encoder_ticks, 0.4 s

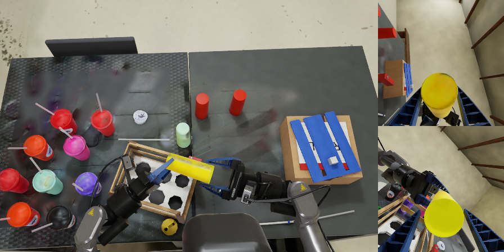R joints -2 -33 7 -111 54 -60 -36, 317 -28 321, 21 97 14, 74 -25 63, 75. L joints 10 38 -13 -120 -37 -31 -69, 354 79 318, 61 -77 17, -13 12 98, 51. Camera 67 30 1308, 38 -1 -92, -3 -100 -1
2021,1668,2122,786,2662,1368,1640,75,2158,2481,1901,684,1625,1701,1264,51

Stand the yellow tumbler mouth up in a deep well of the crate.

2016,1671,2126,786,2664,1370,1641,72,2158,2481,1901,684,1625,1701,1264,11
